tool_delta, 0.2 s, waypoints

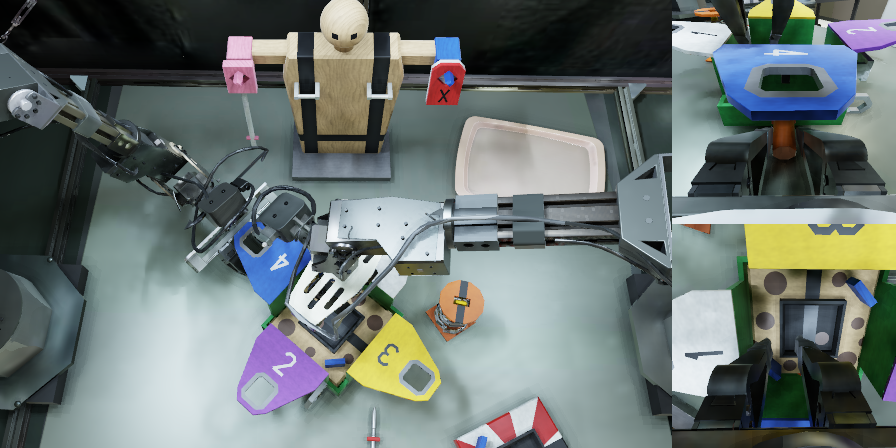R 14 742 218, -1 100 0, -64 0 -77, 19. L -77 787 262, 69 36 -63, -67 -2 -74, 21. Camera 808, 0 92 40, 100 0 0

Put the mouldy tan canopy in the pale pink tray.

R502499509500501498499 L500500500499499500479
